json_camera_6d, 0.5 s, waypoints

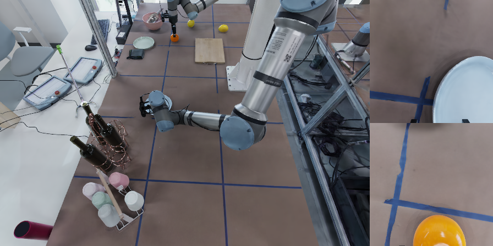R -95 -782 1676, 1 56 83, -12 -82 56, 88. L -159 -64 1191, -8 17 98, -19 -97 15, 58. Camera 1001, -1 -56 -83
{"right": {"position": [-0.095, -0.782, 1.676], "rotation": [-0.992, 0.108, -0.058, -0.122, -0.819, 0.561], "gripper": 0.088}, "left": {"position": [-0.159, -0.064, 1.191], "rotation": [-0.978, 0.177, -0.114, -0.193, -0.969, 0.152], "gripper": 0.058}}

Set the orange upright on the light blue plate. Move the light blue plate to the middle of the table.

{"right": {"position": [-0.094, -0.762, 1.705], "rotation": [-0.992, 0.108, -0.058, -0.122, -0.819, 0.561], "gripper": 0.088}, "left": {"position": [-0.161, -0.051, 1.222], "rotation": [-0.977, 0.180, -0.113, -0.195, -0.970, 0.145], "gripper": 0.021}}
